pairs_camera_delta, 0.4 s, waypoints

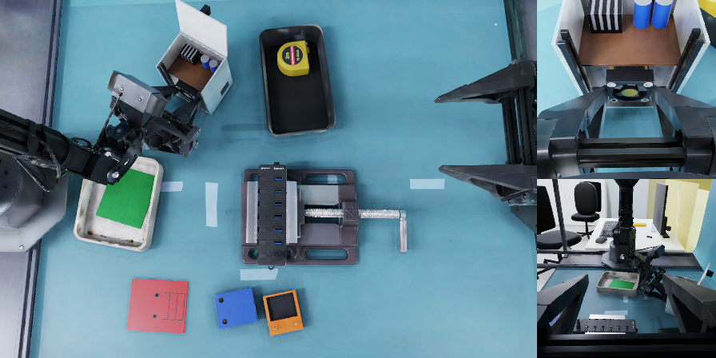R 199 -49 500, -100 0 0, 0 -98 19, 70. L -148 -142 824, 47 -61 64, 85 51 -14, 39. Camera 806, -3 -22 -98

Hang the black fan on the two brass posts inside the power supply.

R: position x=+0 y=+0 z=+0 rotation rx=-0.1 ry=+0.0 rz=+0.0 | L: position x=+3 y=-3 z=+1 rotation rx=+0.1 ry=+0.0 rz=+0.1 grip=-15
